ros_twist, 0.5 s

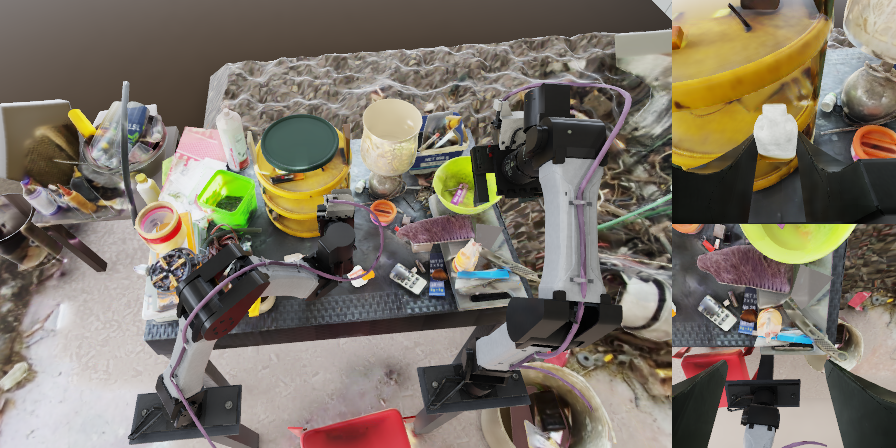R 276 -354 300, 46 -1 -89, -1 -100 1, 87. L 409 -38 132, 100 -1 -2, -1 -100 -3, 33. Camera -162 -7 924, 55 -3 -84, -9 -100 -2

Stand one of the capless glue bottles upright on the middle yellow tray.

right_twist: {linear: {x: 0.000, y: 0.000, z: 0.000}, angular: {x: 0.00, y: 0.00, z: 0.00}}
right_gripper: {position: 0.087}
left_twist: {linear: {x: 0.044, y: 0.001, z: -0.009}, angular: {x: -0.03, y: -0.02, z: 0.06}}
left_gripper: {position: 0.018}
